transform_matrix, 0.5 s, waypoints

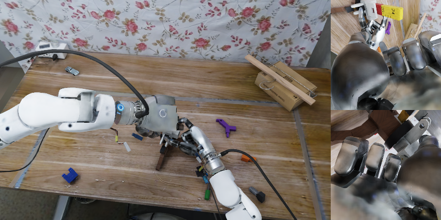R 521 -23 111, 31 95 1, -95 31 4, 51, tips 26 -128 249, 27 -191 248, 29 -143 144, 51 -138 138, 63 -148 117. L 432 -10 266, 44 1 -90, 36 -92 17, 32, tips -44 149 230, -42 190 229, -14 157 133, 6 159 130, 23 168 117. Camera 36 -36 891, 60 4 -80, 6 -100 0
right matrix: -0.036 -0.951 0.308 0.521 0.018 0.308 0.951 -0.023 -0.999 0.040 0.006 0.111; gripper: 0.051; thumb: 0.026 -0.128 0.249; index: 0.027 -0.191 0.248; middle: 0.029 -0.143 0.144; ring: 0.051 -0.138 0.138; little: 0.063 -0.148 0.117
left matrix: 0.824 0.357 0.441 0.432 0.393 -0.919 0.010 -0.010 0.409 0.165 -0.898 0.266; gripper: 0.032; thumb: -0.044 0.149 0.230; index: -0.042 0.190 0.229; middle: -0.014 0.157 0.133; ring: 0.006 0.159 0.130; little: 0.023 0.168 0.117

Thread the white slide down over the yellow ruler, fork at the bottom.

right matrix: -0.030 -0.951 0.309 0.511 0.023 0.309 0.951 -0.047 -0.999 0.036 0.013 0.111; gripper: 0.054
left matrix: 0.823 0.358 0.441 0.432 0.394 -0.919 0.011 -0.010 0.409 0.164 -0.898 0.266; gripper: 0.034
